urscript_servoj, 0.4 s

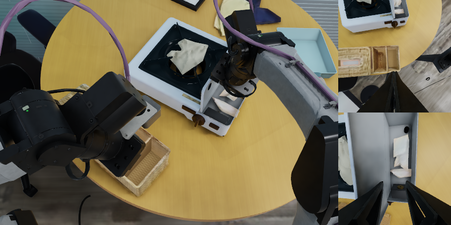R joints 21 116 98 -52 7 43, 446 -121 133, 36 0 -93, -37 -92 -15, 44. L joints -47 66 68 -64 -2 -14, 188 78 231, 34 -31 -89, -55 -83 7, 0. Camera -17 6 749, 49 2 -87, 15 -99 6
servoj([0.3690, 2.0240, 1.7128, -0.9146, 0.1270, 0.7568]) # right
rq_move(129) # right
servoj([-0.8193, 1.1573, 1.1800, -1.1165, -0.0414, -0.2443]) # left
rq_move(255) # left

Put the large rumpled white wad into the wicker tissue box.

servoj([0.3647, 2.0252, 1.7040, -0.9912, 0.1636, 0.7447]) # right
